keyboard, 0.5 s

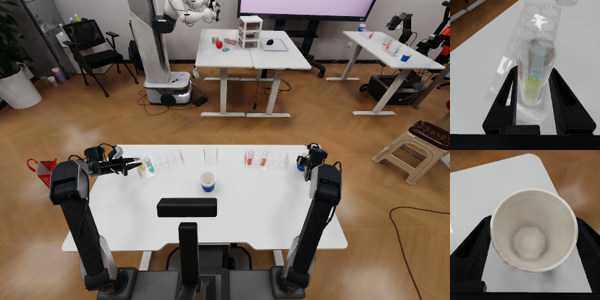R 453 769 639, 28 51 81, 95 0 -33, 77. L -416 739 582, 77 34 54, 58 0 -82, 29. Camera 856, 1 74 67, 100 -2 0

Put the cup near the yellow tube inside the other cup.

R> r10 x3 L> a1 f19 x4
